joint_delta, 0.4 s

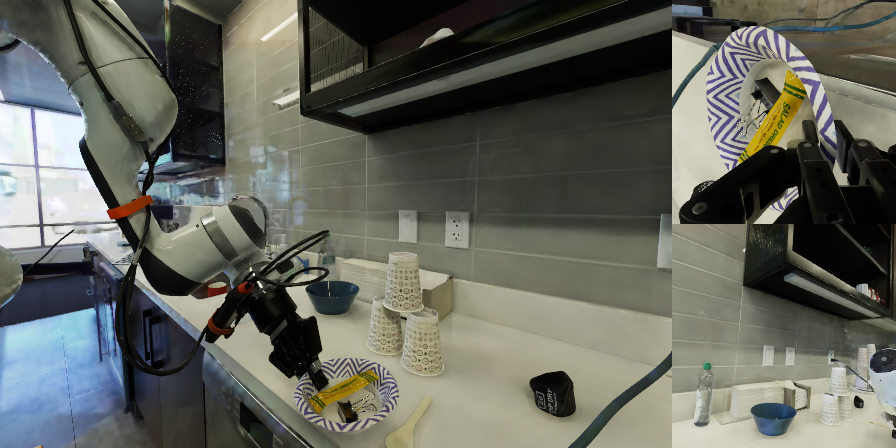R joints -30 -5 28 -154 -68 131 49, 399 -156 57, 8 -73 -68, -7 68 -73, 13. Camera 118 -462 346, 73 68 -8, 68 -73 0

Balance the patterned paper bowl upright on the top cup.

R502458500518545511408501
